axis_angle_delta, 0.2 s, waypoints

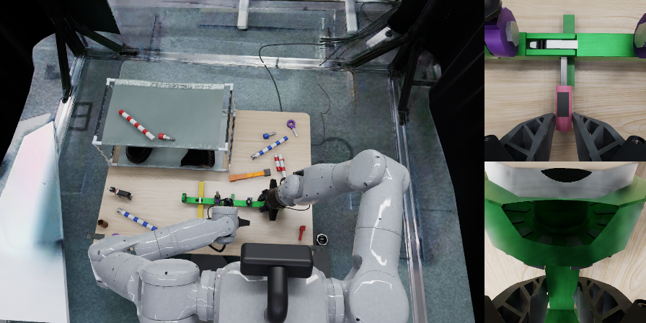R 340 12 25, 1 48 -88, -100 2 0, 22. L 271 117 30, 27 -1 -96, -1 -100 1, 14. Camera -23 53 1304, 38 2 -92, 5 -100 0

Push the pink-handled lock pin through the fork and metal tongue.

right position: 0.0 0.0 0.0; rotation: -0.13 -0.78 -0.61 0.1; gripper: 0.9
left position: 0.4 0.1 0.0; rotation: 0.22 -0.91 0.35 0.3; gripper: 0.0
